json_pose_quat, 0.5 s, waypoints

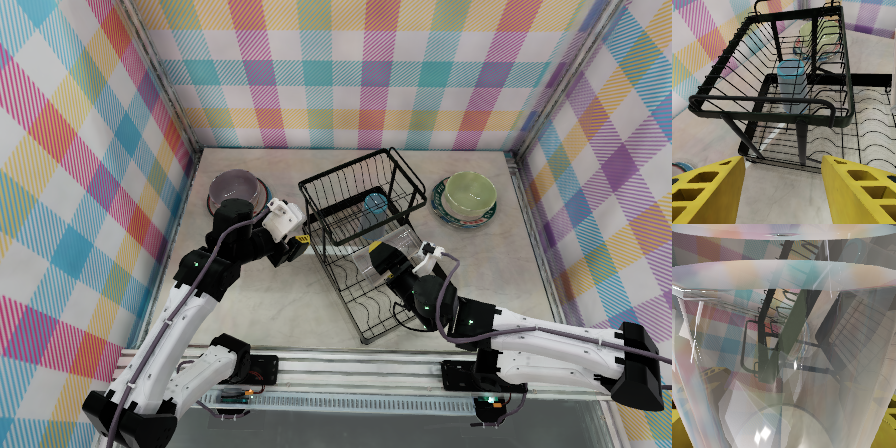R 207 -38 262, 83 52 -21, 4 -42 -91, 77. L 250 150 291, 61 -61 -51, -75 -64 -15, 50. Camera -148 49 962, 53 2 -85, 3 -100 -1
{"right": {"position": [0.207, -0.038, 0.262], "rotation": [0.481, -0.739, 0.239, -0.406], "gripper": 0.077}, "left": {"position": [0.250, 0.150, 0.291], "rotation": [0.149, 0.772, -0.396, 0.475], "gripper": 0.050}}

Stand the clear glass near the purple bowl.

{"right": {"position": [0.236, -0.026, 0.332], "rotation": [0.635, -0.637, 0.357, -0.253], "gripper": 0.066}, "left": {"position": [0.208, 0.084, 0.333], "rotation": [0.345, 0.676, -0.343, 0.554]}}
